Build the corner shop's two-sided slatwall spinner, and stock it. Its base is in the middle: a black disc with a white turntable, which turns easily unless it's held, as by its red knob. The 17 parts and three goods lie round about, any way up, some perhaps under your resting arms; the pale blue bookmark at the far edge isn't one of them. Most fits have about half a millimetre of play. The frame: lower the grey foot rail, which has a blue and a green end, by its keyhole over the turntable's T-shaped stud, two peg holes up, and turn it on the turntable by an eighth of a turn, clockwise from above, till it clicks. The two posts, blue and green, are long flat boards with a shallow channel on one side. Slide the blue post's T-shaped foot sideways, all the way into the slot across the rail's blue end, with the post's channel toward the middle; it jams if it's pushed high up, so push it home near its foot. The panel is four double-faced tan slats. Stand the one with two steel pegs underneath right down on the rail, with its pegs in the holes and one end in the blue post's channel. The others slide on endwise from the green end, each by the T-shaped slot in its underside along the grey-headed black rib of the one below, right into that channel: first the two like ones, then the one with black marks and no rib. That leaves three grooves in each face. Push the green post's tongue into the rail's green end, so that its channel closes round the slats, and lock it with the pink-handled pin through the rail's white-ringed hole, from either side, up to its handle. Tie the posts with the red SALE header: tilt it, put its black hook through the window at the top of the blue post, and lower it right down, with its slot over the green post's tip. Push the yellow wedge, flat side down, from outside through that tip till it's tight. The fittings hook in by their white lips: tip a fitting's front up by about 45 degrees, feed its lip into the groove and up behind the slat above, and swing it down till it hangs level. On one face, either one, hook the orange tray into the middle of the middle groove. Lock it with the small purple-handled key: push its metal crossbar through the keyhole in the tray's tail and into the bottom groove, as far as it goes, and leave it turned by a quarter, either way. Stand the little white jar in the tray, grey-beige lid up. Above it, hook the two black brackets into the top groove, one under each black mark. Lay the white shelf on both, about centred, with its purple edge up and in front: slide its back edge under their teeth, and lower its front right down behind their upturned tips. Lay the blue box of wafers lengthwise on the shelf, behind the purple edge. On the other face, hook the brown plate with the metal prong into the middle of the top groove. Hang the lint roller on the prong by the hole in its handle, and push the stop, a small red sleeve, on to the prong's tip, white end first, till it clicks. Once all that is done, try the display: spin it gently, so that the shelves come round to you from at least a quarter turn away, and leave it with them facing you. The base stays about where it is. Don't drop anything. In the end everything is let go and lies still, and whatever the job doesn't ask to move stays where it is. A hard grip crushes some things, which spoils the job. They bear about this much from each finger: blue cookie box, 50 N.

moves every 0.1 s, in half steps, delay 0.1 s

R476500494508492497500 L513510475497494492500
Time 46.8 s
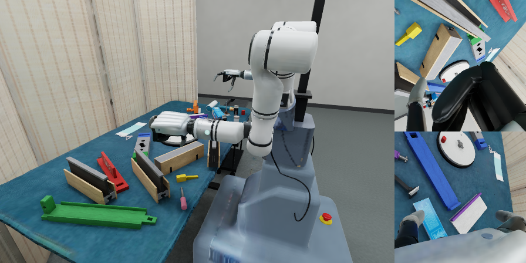C524 R536563574438572468422448534104e620497574 L473572402474566570413453513104e535504349

R455498489515484491500 L526520450491490485500
R449494487517482492500 L530524441490488483500
R450496485517484492500 L525538452491488485500
R448500484517482490500 L522554459491488485500
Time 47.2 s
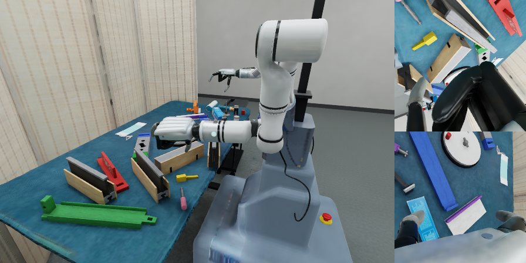C524 R528563572445578470416449521104e615494575 L477575394476572565408461509104e537501348

R446498483517482492500 L523562462492490483500
R441502479519482491500 L514536478496494489500
R436506472521480487500 L505512493
R449504476517484492500
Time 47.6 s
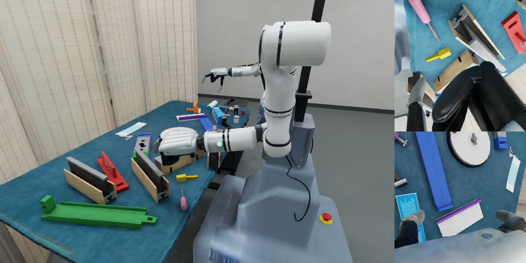C524 R517564568455586474411454503104e606490575 L480584388479577560405469505104e538502348

R453506473517486492500
R447514466519484486500
R450510463516484489500
R457514464516484489500
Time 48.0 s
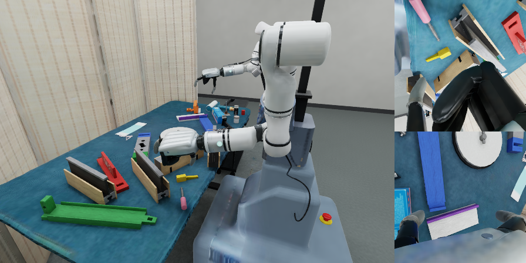C524 R506566562464592481409462487104e597487575 L480584388479577561405469505104e538502348

R455522457516482487500
R460518457514484488500
R465522454516484489500
R466528448518482488500
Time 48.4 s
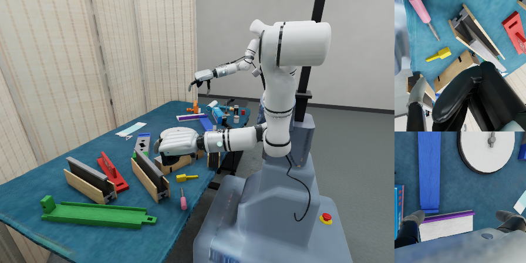C524 R498570554474596489408472472104e588486573 L480584388479577561405469505104e538503348

R469526450514484488500
R475528452514486487495
R477534447517482486495
R483528449512484488500
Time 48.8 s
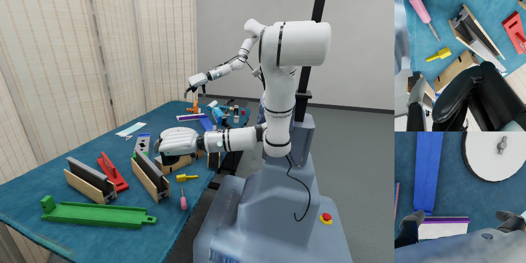C524 R492576544483599499410484458103e579486570 L480584388479577561405469505104e538503348

R487532453516484489500
R488538447519482486500
R492530453512484488500
R493528456516484489500
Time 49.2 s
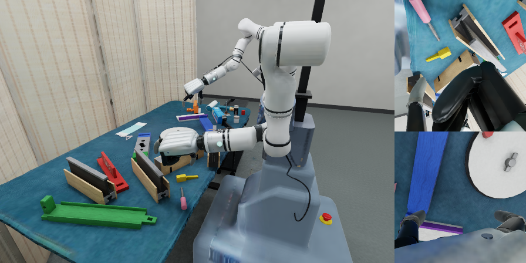C524 R490582534491599509416498446101e568486564 L480584388479577561405469505104e538503348

R495538450523480486500
R500526454513484490500
R502524464515484491500
R501534461524478489500
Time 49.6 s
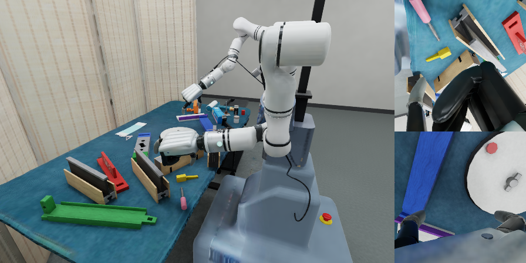C524 R489588525497598521423511437101e559485556 L480584388479577561405469505104e538503348

R504536445524474489495
R507536453526474490495
R508532460528474490500
R507528464527474492500
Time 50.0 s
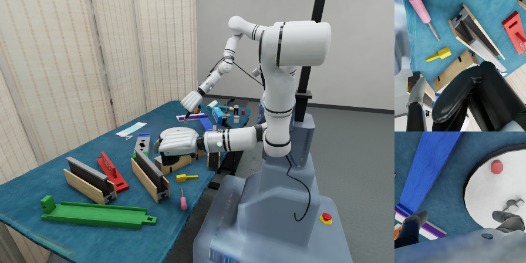C524 R490595516498592539437529428096e549484543 L480584388479577561405469505104e538503348

R507524468527474494500
R506522470528474495500
R505518474529474497500
R504514476529472499500
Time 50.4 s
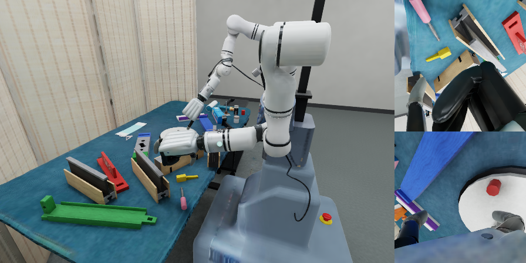C524 R491600510492583556452546425096e543483527 L480584388479577561405469505104e538503348

R503510477528472501500
R503506477527472503500
R504504476526472505500
R506502476526472505500
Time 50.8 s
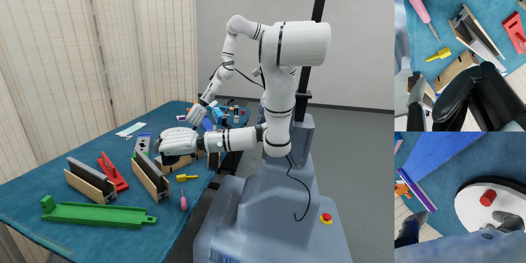C524 R492602505478570568467561428096e541483510 L480584388479577561405469505104e538503348

R513502486522476505500
R519500497519478506500
R518500510512488503500
R510500513
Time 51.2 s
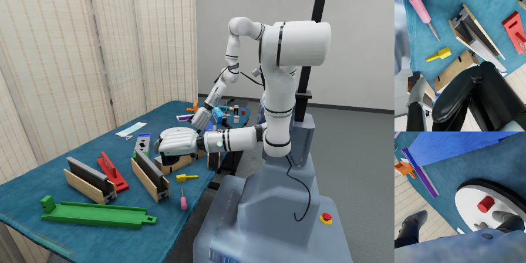C524 R494602503464558573476570433096e542485498 L480584388479577561405469505104e538503348

R504498517
R505498519
R504500526
R505500528
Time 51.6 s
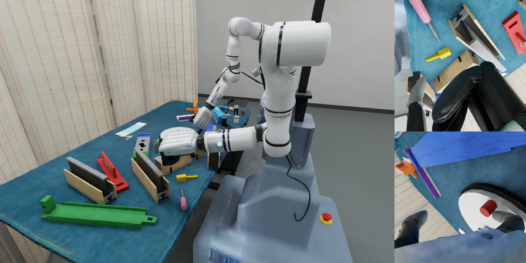C524 R496602506464557573477571433096e542485500 L480584388479577561405469505104e538503348

R504500537
R502500540
R500500546
R497498547
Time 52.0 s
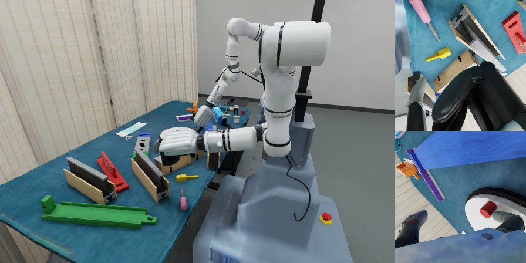C524 R496602513463557573477570433096e541485506 L480584388479577561405469505104e538503348

R490498548
R485500546
R479500543
R477500542
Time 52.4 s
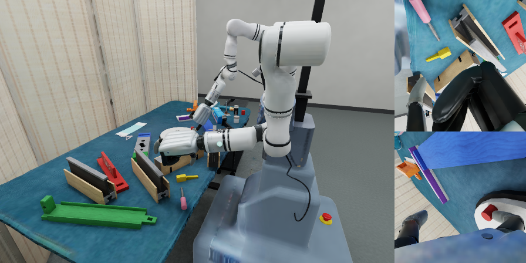C524 R494602522464558573477570433096e541485515 L480584388479577561405469505104e538503348

R473498538
R469498537
R464498532
R463498530
